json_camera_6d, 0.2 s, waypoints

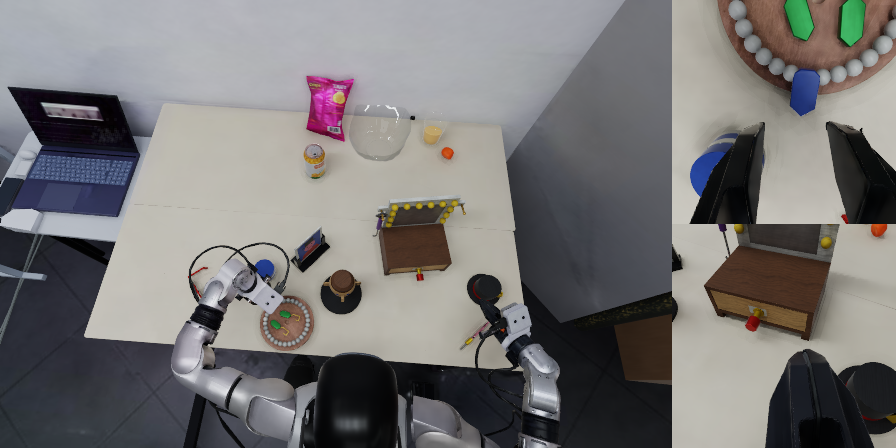R 341 185 827, -38 -59 72, 91 -37 17, 0. L -188 186 929, 18 47 86, -60 75 -28, 35. Camera 1001, 1 -40 -92
{"right": {"position": [0.341, 0.185, 0.827], "rotation": [-0.165, -0.719, -0.675, 0.911, -0.373, 0.174], "gripper": 0.000}, "left": {"position": [-0.188, 0.186, 0.929], "rotation": [0.780, 0.463, -0.422, -0.598, 0.749, -0.283], "gripper": 0.035}}

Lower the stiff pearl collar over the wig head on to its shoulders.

{"right": {"position": [0.342, 0.185, 0.827], "rotation": [-0.165, -0.719, -0.675, 0.912, -0.372, 0.172], "gripper": 0.000}, "left": {"position": [-0.188, 0.194, 0.928], "rotation": [0.712, 0.558, -0.426, -0.693, 0.654, -0.303], "gripper": 0.035}}
